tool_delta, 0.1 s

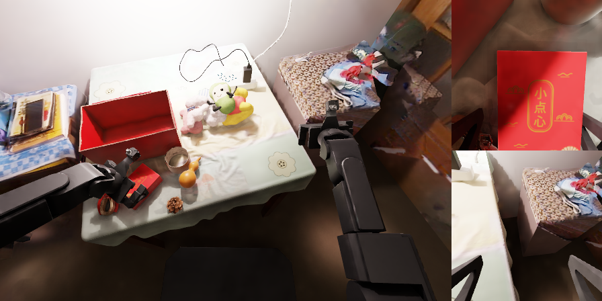R 300 512 388, 10 53 84, 99 -16 -2, 99. L -279 590 219, 18 94 28, 82 1 -57, 99. Base. Camera 621, 1 86 50, 100 -1 0

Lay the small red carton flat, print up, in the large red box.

R500500500 L501501501500500500500 B500500500
